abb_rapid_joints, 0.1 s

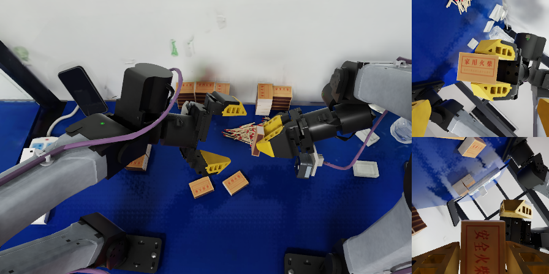R joints 2 102 60 -75 -68 99, 230 -68 141, -20 92 -34, -82 3 57, 35. L joints -26 64 36 -11 45 -97, 215 -6 179, 18 -88 -44, 66 -22 72, 92. Camera -12 -13 619, 45 11 -89, 11 -99 -7
T_ROB_R: MoveAbsJ [2.3,101.6,59.9,-74.8,-67.7,98.9], vmax, fine, tool0;
T_ROB_R: g_MoveTo 35.3;
T_ROB_L: MoveAbsJ [-26.0,64.0,35.9,-10.8,45.3,-96.9], vmax, fine, tool0;
T_ROB_L: g_MoveTo 92.4;

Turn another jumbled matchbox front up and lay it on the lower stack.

T_ROB_R: MoveAbsJ [1.1,99.9,58.0,-78.6,-71.6,101.5], vmax, fine, tool0;
T_ROB_R: g_MoveTo 24.9;
T_ROB_L: MoveAbsJ [-26.8,65.9,34.4,-5.6,47.2,-98.7], vmax, fine, tool0;
T_ROB_L: g_MoveTo 92.5;
